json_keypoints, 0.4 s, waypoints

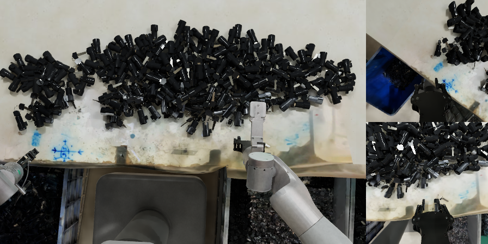R 350 -330 55, 34 -2 -94, -4 -100 1, 40. L 287 325 51, 25 11 -96, 64 -77 7, 38. Camera 299 -151 1292, 8 1 -100, 2 -100 -1
{"right": {"points": [309.7, -328.4, 168.1, 351.1, -300.7, 54.9, 348.9, -360.3, 55.3]}, "left": {"points": [256.4, 311.1, 166.0, 305.2, 302.4, 52.9, 268.0, 347.3, 48.5]}}

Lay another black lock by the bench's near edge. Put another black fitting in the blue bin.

{"right": {"points": [338.2, -314.9, 169.2, 379.2, -286.6, 56.0, 376.6, -346.5, 56.0]}, "left": {"points": [271.6, 162.1, 169.3, 322.0, 143.0, 58.1, 295.3, 195.5, 52.7]}}
